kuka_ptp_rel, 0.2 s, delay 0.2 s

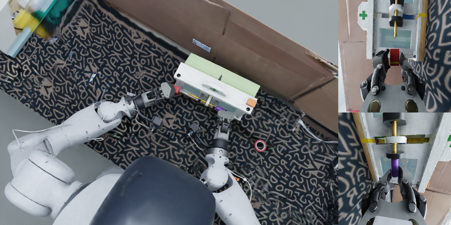R joints -58 -54 15 -97 -134 11 41, 459 -54 99, 91 33 -25, 26 2 97, 17. L joints 86 -58 -59 -79 148 31 17, 430 155 97, 79 -61 2, -2 -6 -100, 25. Camera 185 14 1272, 14 9 -99, 53 -85 0

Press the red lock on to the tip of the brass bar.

R: GRIP(0.0)
L: PTP_REL {A1 -0.89, A2 -0.55, A3 0.46, A4 0.73, A5 0.68, A6 0.03, A7 0.13}
L: GRIP(0.0)
